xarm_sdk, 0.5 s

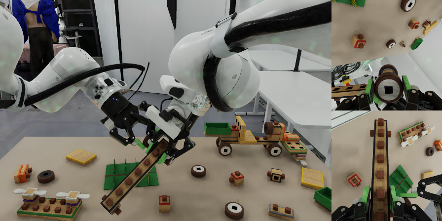R 440 -2 181, 0 50 -87, 50 75 43, 32. L 506 15 189, -33 -72 -61, 60 -66 45, 51. Camera -138 -20 528, 93 -1 -36, -1 -100 0
right.set_servo_cartesian([440.5, -2.0, 180.6, 153.4, -14.4, 153.3])
right.set_gripper_position(334)
left.set_servo_cartesian([506.2, 14.5, 188.8, 143.7, 40.4, 16.8])
left.set_gripper_position(537)

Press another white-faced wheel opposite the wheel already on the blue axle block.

right.set_servo_cartesian([440.5, -2.0, 180.6, 153.4, -14.3, 153.3])
right.set_gripper_position(5)
left.set_servo_cartesian([500.9, 6.6, 183.7, 143.7, 40.3, 17.0])
left.set_gripper_position(117)
